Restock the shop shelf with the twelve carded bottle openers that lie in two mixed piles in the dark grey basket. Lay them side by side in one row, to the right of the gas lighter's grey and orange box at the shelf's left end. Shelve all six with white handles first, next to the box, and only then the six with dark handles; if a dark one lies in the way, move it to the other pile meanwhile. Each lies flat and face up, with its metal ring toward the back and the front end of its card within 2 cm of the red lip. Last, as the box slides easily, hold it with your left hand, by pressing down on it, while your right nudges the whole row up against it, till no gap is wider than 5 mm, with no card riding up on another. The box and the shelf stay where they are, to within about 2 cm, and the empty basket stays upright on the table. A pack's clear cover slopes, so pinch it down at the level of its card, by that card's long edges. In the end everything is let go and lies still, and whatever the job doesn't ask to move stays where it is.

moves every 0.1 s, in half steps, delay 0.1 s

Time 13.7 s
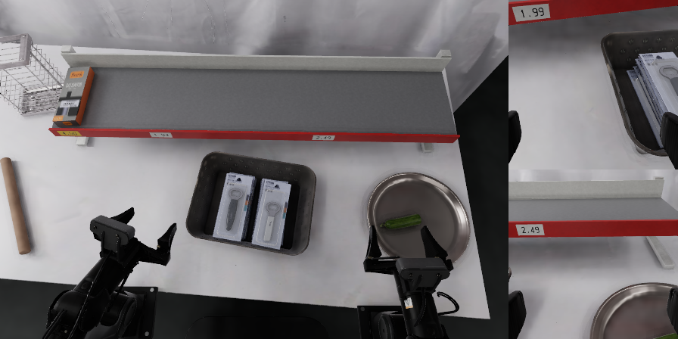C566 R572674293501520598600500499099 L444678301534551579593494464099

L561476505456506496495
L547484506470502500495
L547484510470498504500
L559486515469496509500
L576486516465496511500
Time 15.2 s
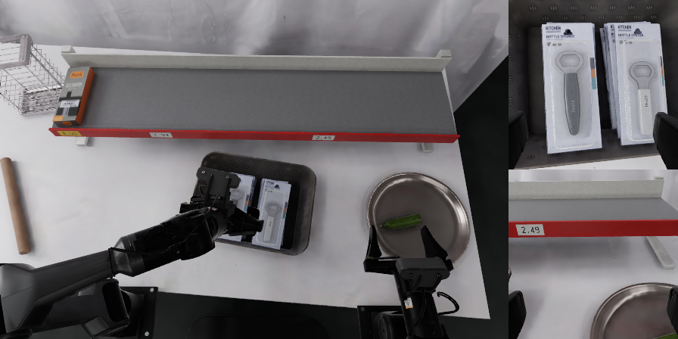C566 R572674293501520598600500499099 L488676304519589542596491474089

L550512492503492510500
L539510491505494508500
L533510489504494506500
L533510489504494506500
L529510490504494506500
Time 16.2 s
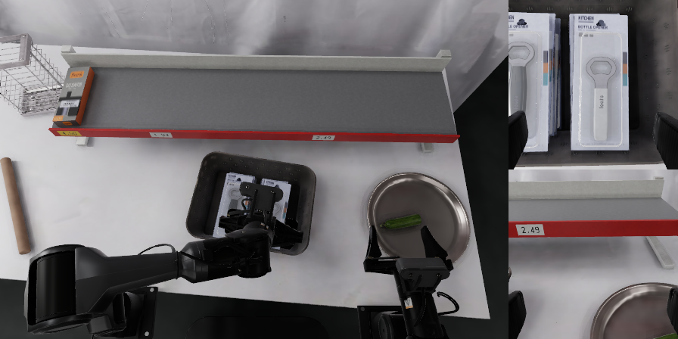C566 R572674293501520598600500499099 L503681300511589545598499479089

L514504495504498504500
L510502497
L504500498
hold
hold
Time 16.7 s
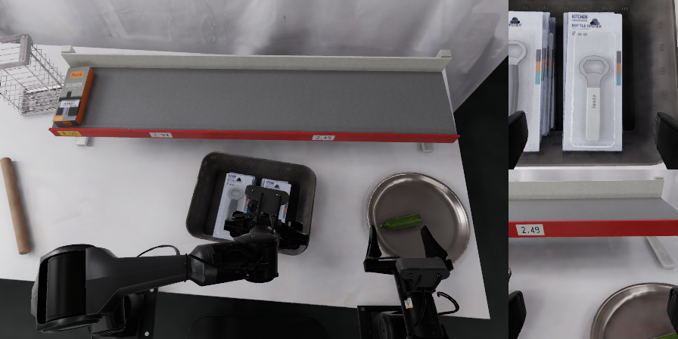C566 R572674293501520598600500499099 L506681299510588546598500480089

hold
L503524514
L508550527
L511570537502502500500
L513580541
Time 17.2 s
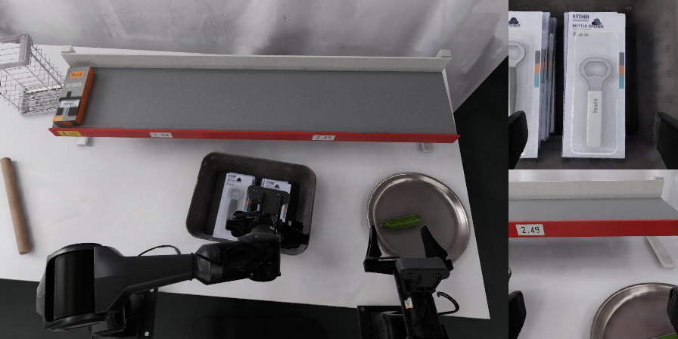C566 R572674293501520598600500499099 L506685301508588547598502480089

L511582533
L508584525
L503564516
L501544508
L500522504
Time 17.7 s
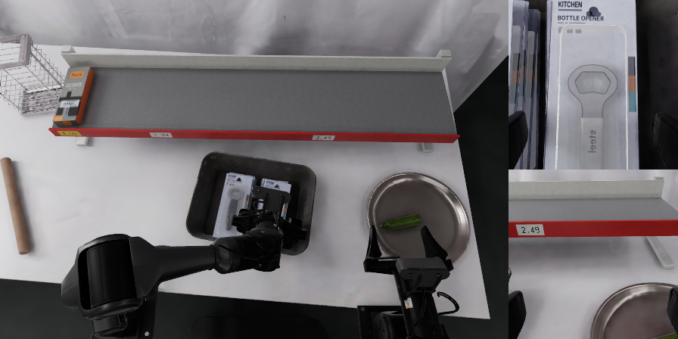C566 R572674293501520598600500499099 L508701306509588547598502479089

L498512504
L498508502
L496506502
L494506502
L494506502
L496504502500500500494
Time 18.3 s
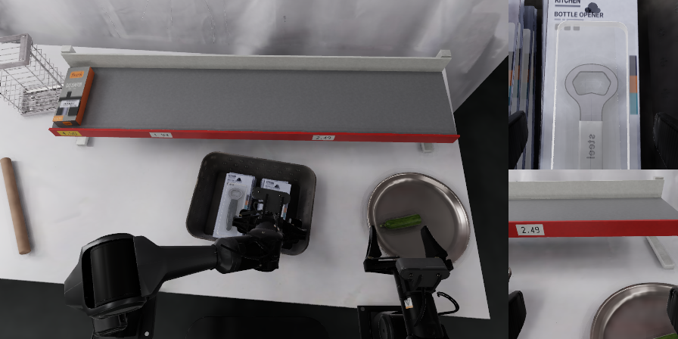C566 R572674293501520598600500499099 L508702306509587548598501479089

L498502502500500500494
L500502500500500500488
L500500500500500500488
L500500500500500500488
L500500500500500500488
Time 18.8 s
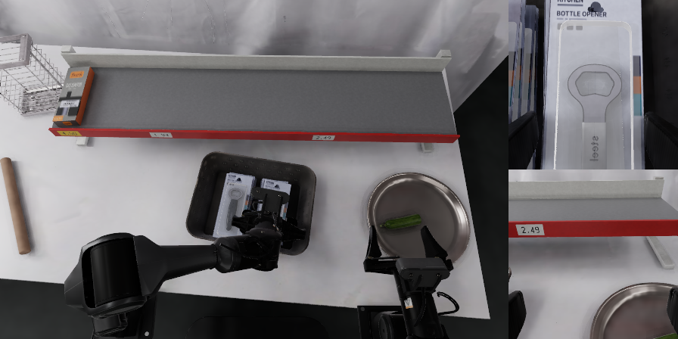C566 R572674293501520598600500499099 L507703307509587548598501479072

L500500500500500500488
L500500500500500500488
L500500500500500500494
L500500500500500500494
L500472500500500500494
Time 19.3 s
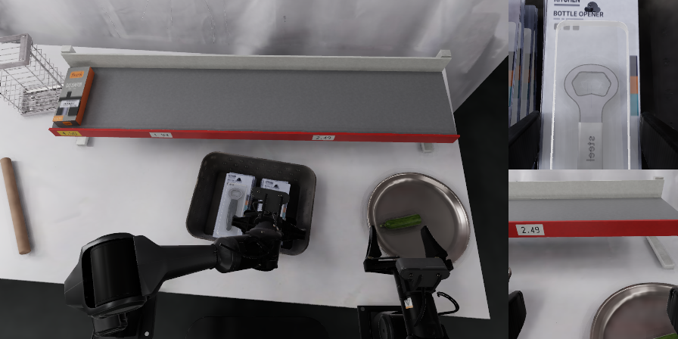C566 R572674293501520598600500499099 L507703307509587548598501479068

L500444500500500500504
L498402502500498500500
L492368505
L471360512500494498500
L449366518
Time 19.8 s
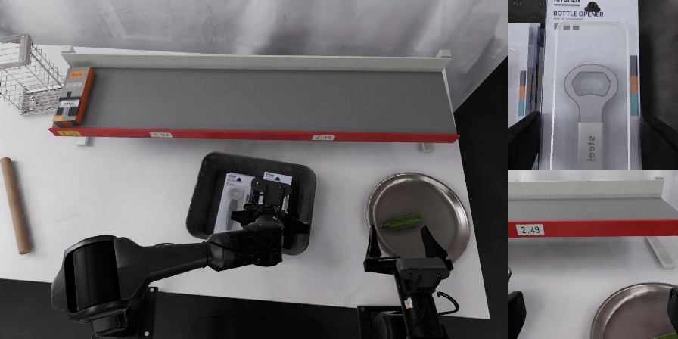C566 R572674293501520598600500499099 L507689308509587548598501480068

L432402523498494500500
L426432526
L424450526
L449470516
L447482516498500500500
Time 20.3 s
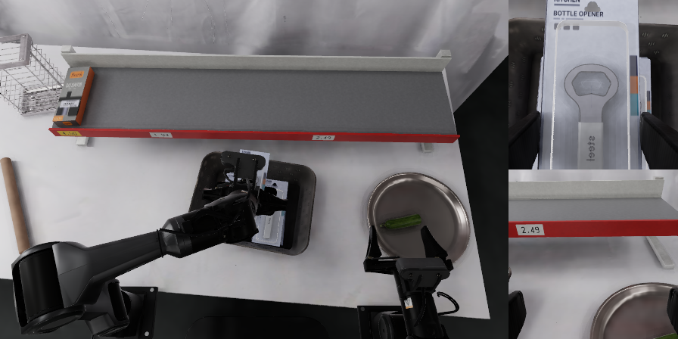C566 R572674293501520598600500499099 L494672314507587548599501485068

L435490521
L424492526498498500500
L449490520
L451492520
L444494525500502494500
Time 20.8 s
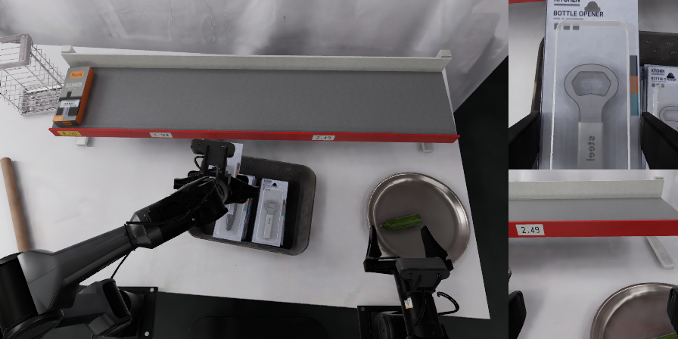C566 R572674293501520598600500499099 L480671319503588547599503488068

L432494529
L454492522
L454492522502502496500
L446492524
L432494529502500496500
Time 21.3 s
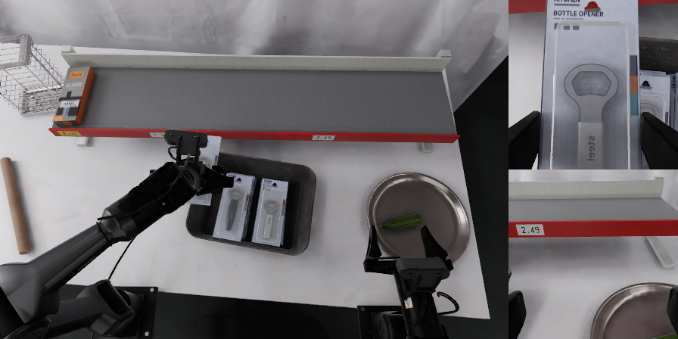C566 R572674293501520598600500499099 L467672324503589546599502489068

L454492522
L454492524
L448490528502502496500
L434490533
L456490524
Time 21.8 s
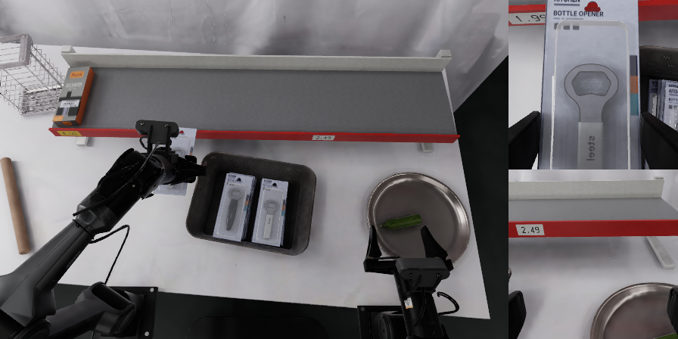C566 R572674293501520598600500499099 L452672330502589545600502492068

L456490524504504496500
L448490528506502496500
L435490535506500496500
L454490528506502496500
L454492530
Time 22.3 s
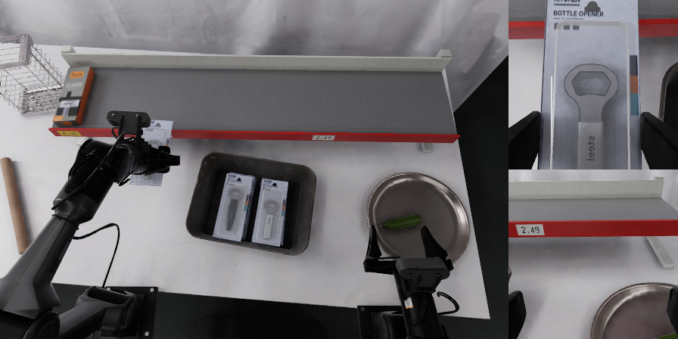C566 R572674293501520598600500499099 L439672335502589545600501494068

L447492536504502498500
L435490543
L455488536506502498500
L455486538508502497500
L447488542508500497500
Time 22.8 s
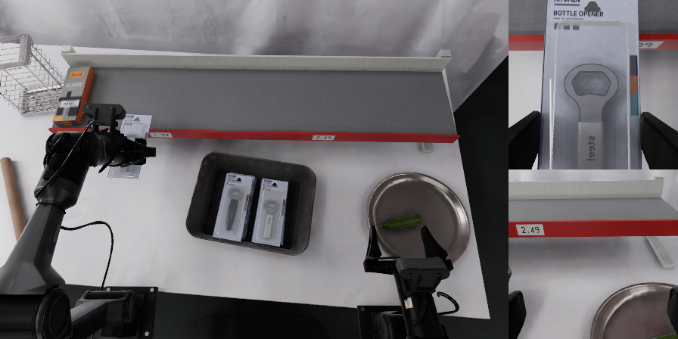C566 R572674293501520598600500499099 L426673340502590544600501494068

L434488549508500497500
L453488540508500497500
L455488544508500499500
L450490552506500500500
L442492559506500500500
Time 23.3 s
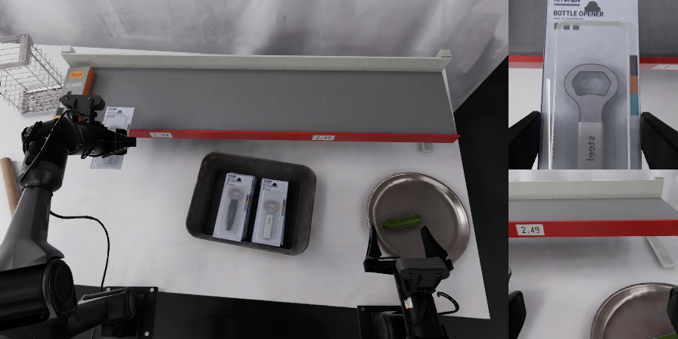C566 R572674293501520598600500499099 L414674347502590544600500497068

L456492548506500500500
L471496544506502498500
L483498543506502498500
L488496545506502498500
L489494541506500500500
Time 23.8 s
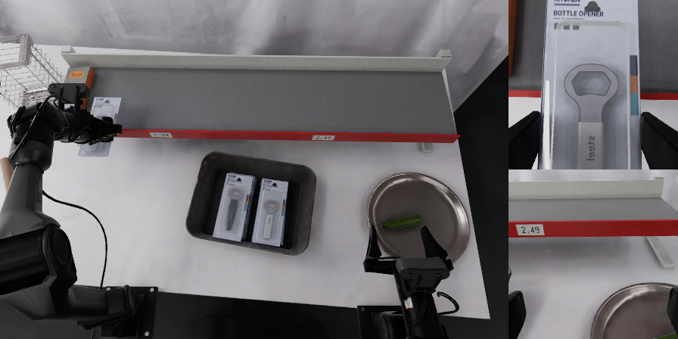C566 R572674293501520598600500499099 L406676355502590544600500497068

L491492535508500499500
L492490531508500499500
L492490529508502499500
L494488531508502499500
L494488531508502499500
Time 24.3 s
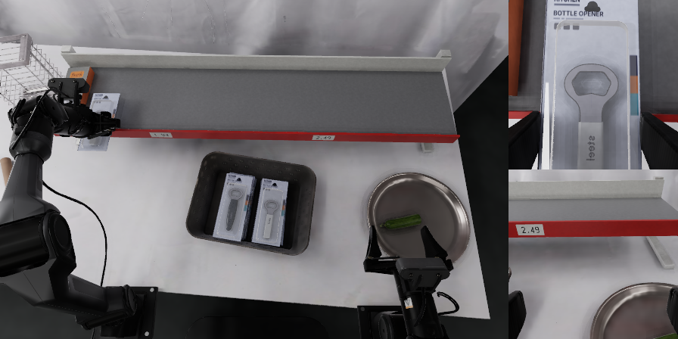C566 R572674293501520598600500499099 L403678359502590544600499498068

L494488529508500499500
L498486522508500499500
L499484518508500499500
L501484516508500499500
L501484516508500499500
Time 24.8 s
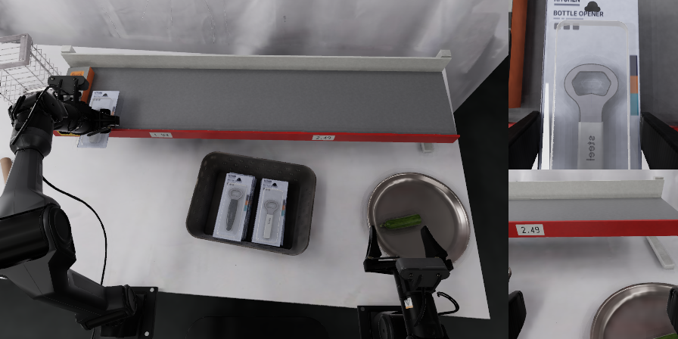C566 R572674293501520598600500499099 L402679362502590544600499498068

L501484514508500499500
L501484514508502499500
L503486512
L501490508
L500494504
hold
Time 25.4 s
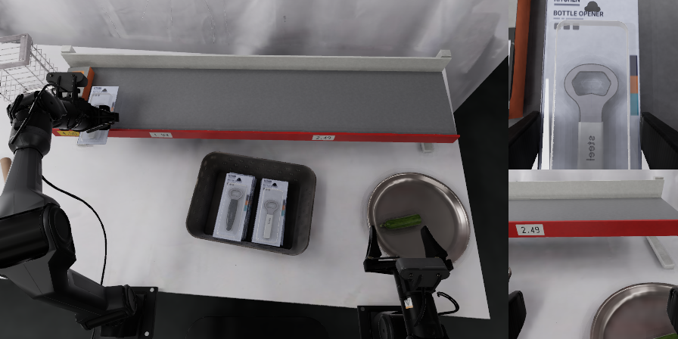C566 R572674293501520598600500499099 L402677363502588547600499497068

hold
hold
L502504528
L505508558
L507510564502500500500
L510518555
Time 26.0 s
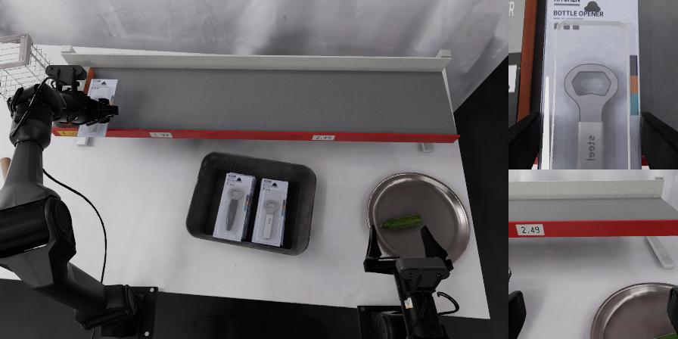C566 R572674293501520598600500499099 L402677370502587549600499497068

L508522550
L505524542
L505528532
L506528520
L505524512
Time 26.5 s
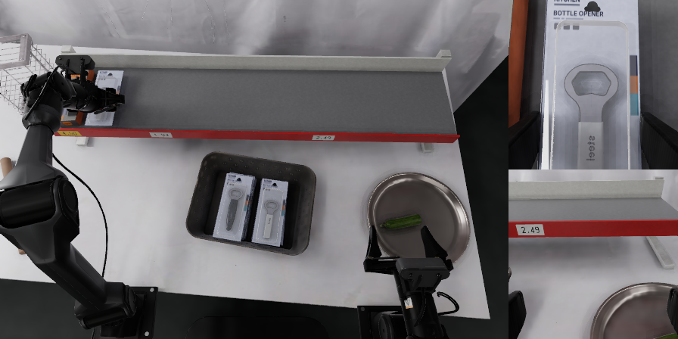C566 R572674293501520598600500499099 L402681379503587549600499497068

L504516506
L504512504
L506510500
L506510500
L506508498498500500514
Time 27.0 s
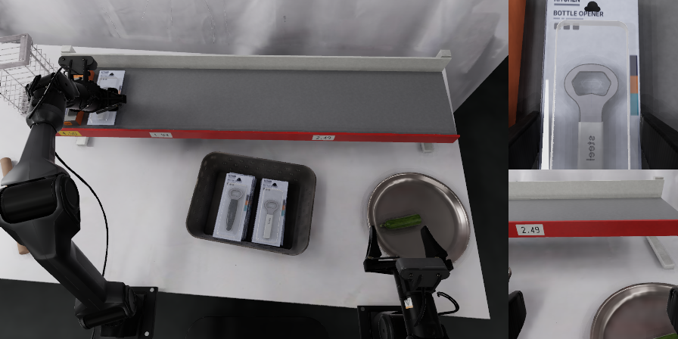C566 R572674293501520598600500499099 L402683380502587549600499497068

L506508496496500500508
L506510496
L506510496
L506508496
L504508496
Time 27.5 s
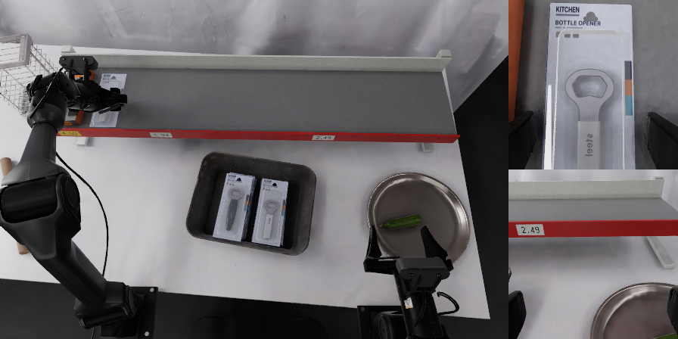C566 R572674293501520598600500499099 L403683381502587549600499497076

L502506496
L499484490
L497460484
L509456461
L525452442
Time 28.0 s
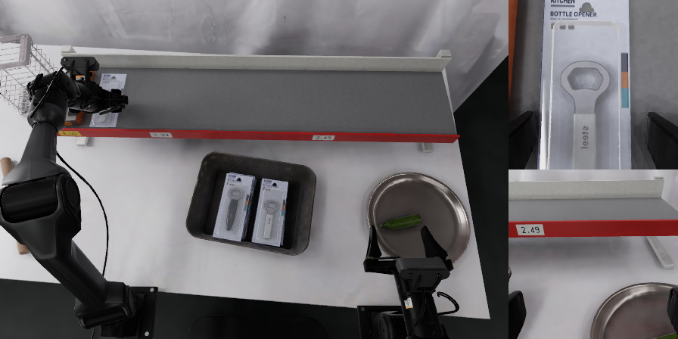C566 R572674293501520598600500499099 L403684379502588547600499497076

L533462431504502500500
L545476434
L556482441502504502500
L562484447
L564486449504502502504
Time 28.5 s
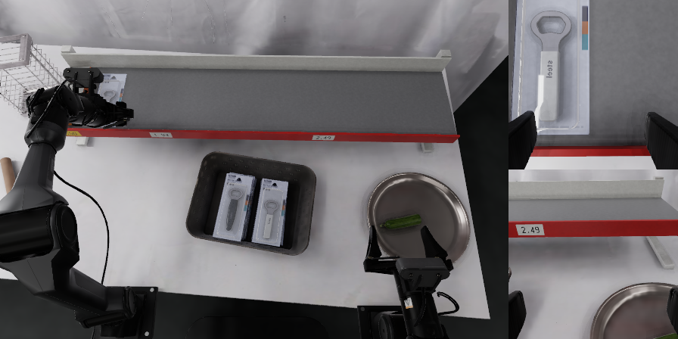C566 R572674293501520598600500499099 L412677365503589546600499495076

L564488453
L567490455
L569490454504502500500
L569492454
L569492456
